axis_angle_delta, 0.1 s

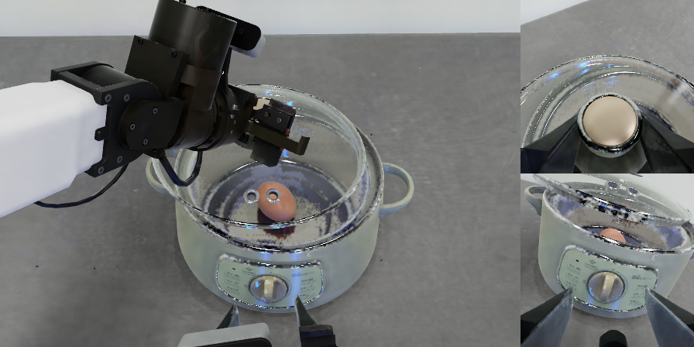R 246 20 116, 96 -6 -28, 1 -98 22, 57. L 432 22 200, 66 -44 -60, -56 -83 -1, 46. Camera -42 32 617, 69 -2 -73, -2 -100 0

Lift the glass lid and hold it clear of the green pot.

right position: 1.9 0.1 4.2; rotation: -0.20 0.91 0.35 12.4; gripper: 5.8
left position: 4.1 6.2 2.3; rotation: -0.04 -0.28 0.96 9.0; gripper: 0.0
